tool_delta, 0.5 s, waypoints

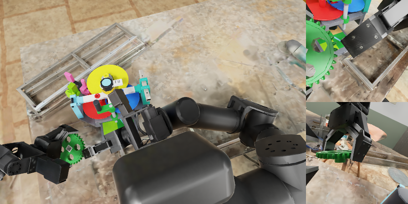R -178 638 218, -86 47 -20, 30 78 55, 40. L -242 669 241, 47 77 43, -22 57 -79, 100. Camera 877, 0 86 52, 100 0 0

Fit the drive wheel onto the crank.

R500500500500500500499 L515493499502504512459
